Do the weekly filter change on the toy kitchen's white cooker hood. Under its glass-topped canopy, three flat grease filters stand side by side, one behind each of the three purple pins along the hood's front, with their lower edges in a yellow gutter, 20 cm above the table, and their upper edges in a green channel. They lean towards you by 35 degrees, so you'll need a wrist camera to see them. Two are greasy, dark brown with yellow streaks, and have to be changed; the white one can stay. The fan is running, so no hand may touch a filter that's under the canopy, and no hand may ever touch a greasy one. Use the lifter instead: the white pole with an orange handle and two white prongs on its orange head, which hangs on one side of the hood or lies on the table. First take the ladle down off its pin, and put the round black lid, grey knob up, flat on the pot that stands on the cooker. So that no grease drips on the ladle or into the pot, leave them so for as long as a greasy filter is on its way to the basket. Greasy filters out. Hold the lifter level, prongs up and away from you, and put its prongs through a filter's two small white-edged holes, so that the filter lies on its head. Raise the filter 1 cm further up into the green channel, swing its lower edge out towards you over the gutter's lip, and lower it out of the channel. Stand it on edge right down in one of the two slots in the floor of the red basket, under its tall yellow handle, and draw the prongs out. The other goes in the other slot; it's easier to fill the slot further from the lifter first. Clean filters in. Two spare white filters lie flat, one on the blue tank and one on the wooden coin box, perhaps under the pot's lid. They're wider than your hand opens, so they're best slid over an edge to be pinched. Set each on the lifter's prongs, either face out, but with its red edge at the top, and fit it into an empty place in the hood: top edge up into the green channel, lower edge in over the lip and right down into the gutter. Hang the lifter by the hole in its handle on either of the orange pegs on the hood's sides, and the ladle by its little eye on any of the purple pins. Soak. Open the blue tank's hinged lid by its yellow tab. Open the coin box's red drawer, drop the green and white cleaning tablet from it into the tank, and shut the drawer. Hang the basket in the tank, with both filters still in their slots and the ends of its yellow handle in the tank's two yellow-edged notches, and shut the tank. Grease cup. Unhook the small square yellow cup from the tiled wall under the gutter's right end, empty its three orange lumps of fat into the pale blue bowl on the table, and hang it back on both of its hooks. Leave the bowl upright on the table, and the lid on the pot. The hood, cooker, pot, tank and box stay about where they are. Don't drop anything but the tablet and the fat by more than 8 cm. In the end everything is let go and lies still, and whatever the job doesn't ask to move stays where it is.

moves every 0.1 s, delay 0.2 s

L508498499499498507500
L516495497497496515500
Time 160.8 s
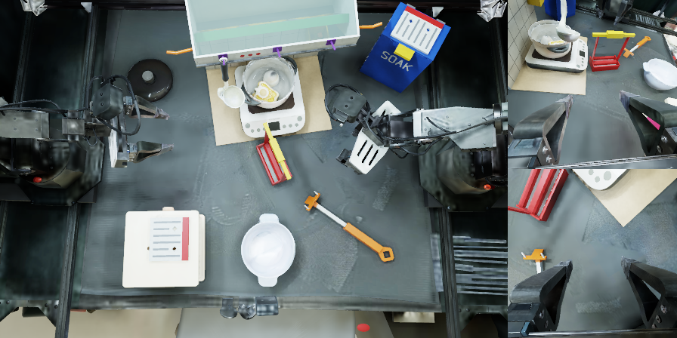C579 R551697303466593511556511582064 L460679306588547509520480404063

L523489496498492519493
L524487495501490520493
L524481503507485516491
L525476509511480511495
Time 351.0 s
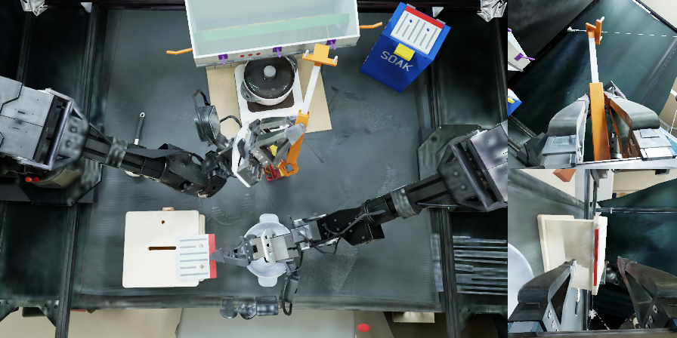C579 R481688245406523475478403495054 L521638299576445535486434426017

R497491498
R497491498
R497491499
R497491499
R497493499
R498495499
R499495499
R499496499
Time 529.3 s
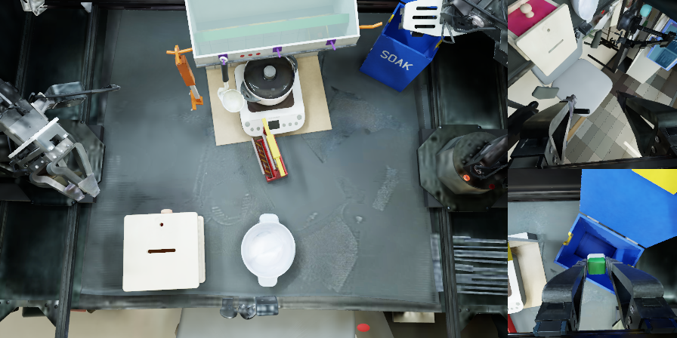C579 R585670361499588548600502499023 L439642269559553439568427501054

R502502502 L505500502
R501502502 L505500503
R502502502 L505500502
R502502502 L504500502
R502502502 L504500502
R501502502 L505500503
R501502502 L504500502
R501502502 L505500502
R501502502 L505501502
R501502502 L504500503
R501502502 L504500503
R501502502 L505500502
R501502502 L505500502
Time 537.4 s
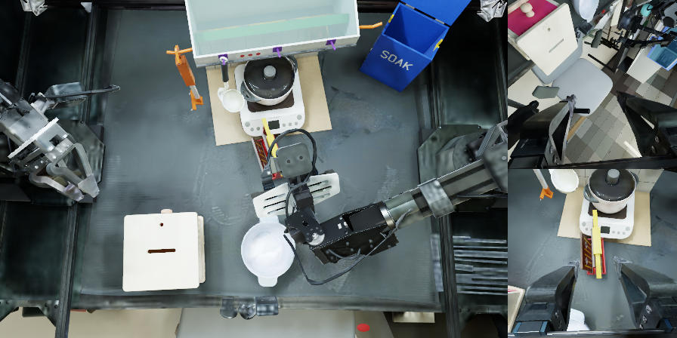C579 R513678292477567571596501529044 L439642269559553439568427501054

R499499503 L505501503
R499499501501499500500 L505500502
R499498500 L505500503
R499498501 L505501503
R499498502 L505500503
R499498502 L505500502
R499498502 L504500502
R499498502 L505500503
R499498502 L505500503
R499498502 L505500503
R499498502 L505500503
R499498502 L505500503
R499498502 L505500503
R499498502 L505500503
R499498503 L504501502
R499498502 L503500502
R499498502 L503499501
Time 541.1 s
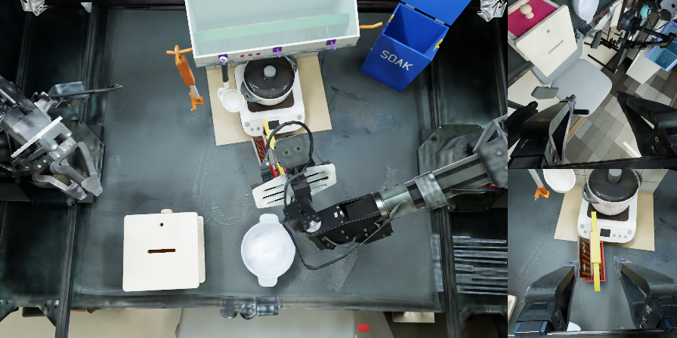C579 R512683297476567571595501531044 L440642270559553439568427502054

R497510514
R498506511
R499503507
R500501505501500500460
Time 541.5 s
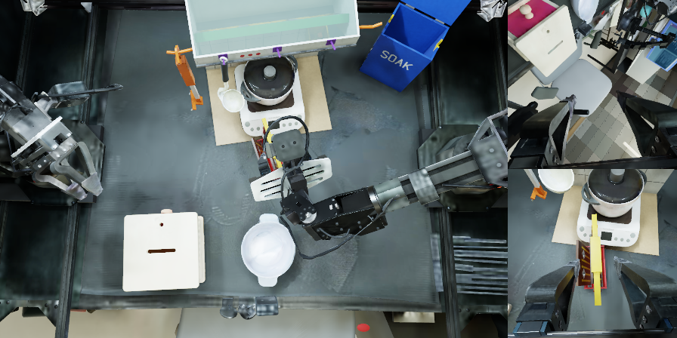C579 R511686300476567571595501531044 L440642270559553439568427502054

R500501504501500500460
R500500505502501500470
R500500504502501500487
R501500505502501500487
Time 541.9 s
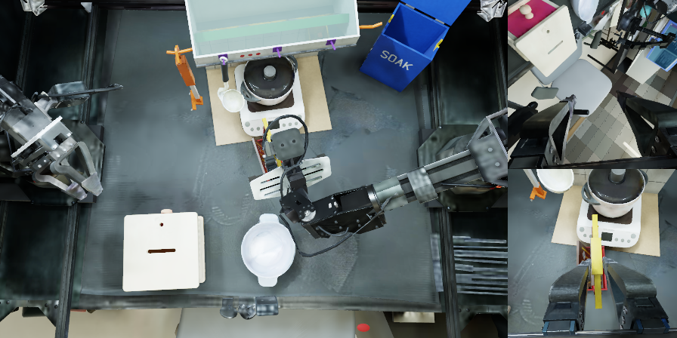C579 R511687300476567571595501531014 L440642270559553440568427502054

R500500504501501500487
R499489499501500501490
R498477493500499501490
R498465492
R497455492500499504490
R499451496499498503490
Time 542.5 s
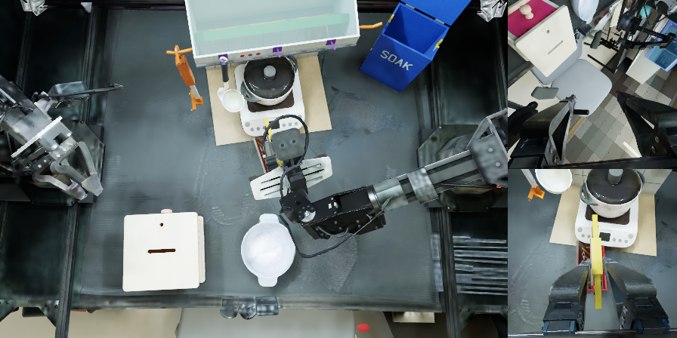C579 R512683299478567571595499531014 L440642270559553440568427502054

R501451501498497502490
R507451508495490498490
R513452512492482495490
R517450516491478496490
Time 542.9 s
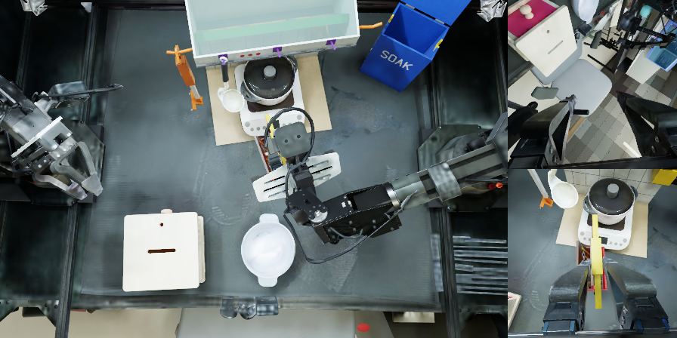C579 R513670298475570567593497537014 L440642270559553439568427502054

R519452516491477497490
R521454515492476499490
R521455514493475500490
R525458516494476502490
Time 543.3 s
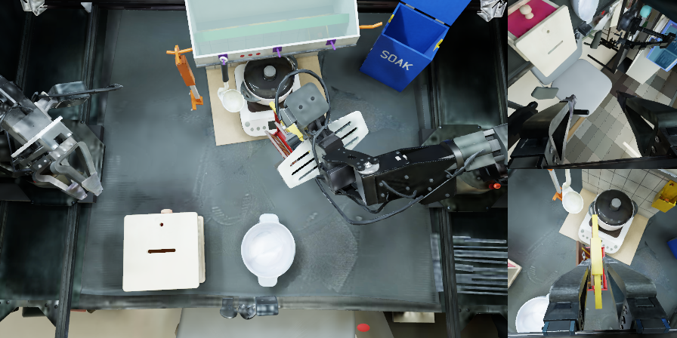C579 R520655302463578550577496564014 L440642270559553439568427502054

R527460518495477503490
R530464519496478504490
R531468520496480504490
R532473519497483505490
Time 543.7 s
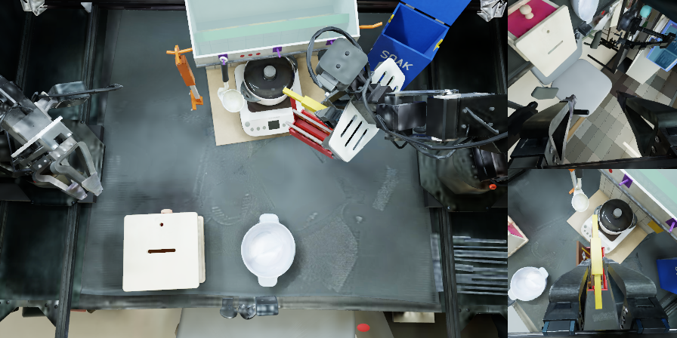C579 R530641307450581531553500585014 L440642270559553439568427502054

R533477518497486505490
R531482514497488505490
R529486513497490504490
R527490511497492503490
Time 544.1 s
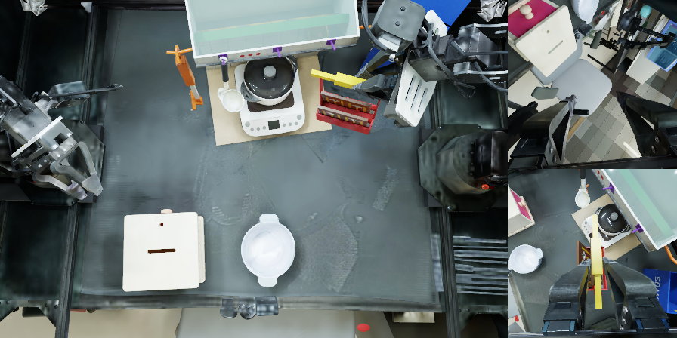C579 R542632314441579518534503594014 L440642270559553439568427502054

R525493511498494503490
R522496511498495502490
R522498511498496501490
R520501512498498501490
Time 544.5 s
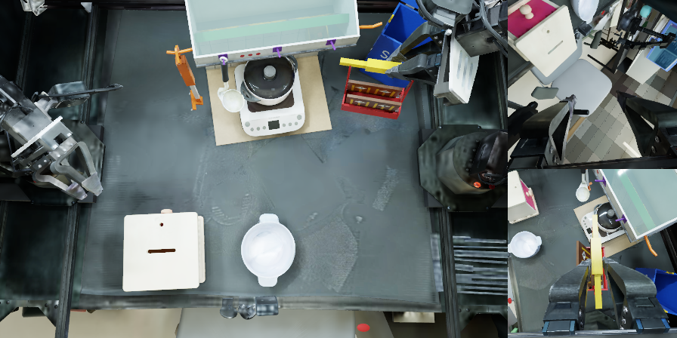C579 R553629317438577512524504597014 L440642270559553439568427502054

R519503512
R519505514497500500490
R520506514496500500490
R519507515496501500490
